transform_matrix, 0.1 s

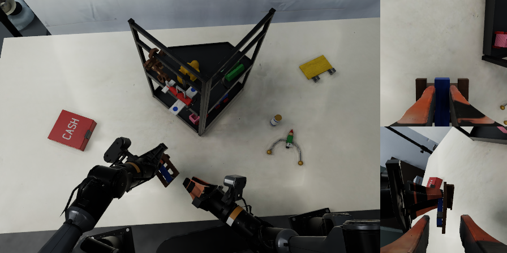R 158 52 137, 67 68 -30, 12 -49 -86, 37. L 223 149 110, 31 -34 -89, 56 -69 46, 16. Camera 73 59 874, 31 -2 -95, -8 -100 -1
right matrix: 0.735 0.119 0.668 0.158 -0.541 -0.492 0.682 0.052 0.410 -0.862 -0.298 0.137; gripper: 0.037
left matrix: 0.770 0.555 0.315 0.223 0.638 -0.693 -0.336 0.149 0.032 0.459 -0.888 0.110; gripper: 0.016

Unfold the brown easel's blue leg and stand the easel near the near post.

right matrix: 0.735 0.119 0.668 0.158 -0.541 -0.491 0.682 0.053 0.409 -0.863 -0.297 0.137
left matrix: 0.770 0.553 0.320 0.224 0.637 -0.692 -0.338 0.147 0.034 0.464 -0.885 0.112; gripper: 0.009
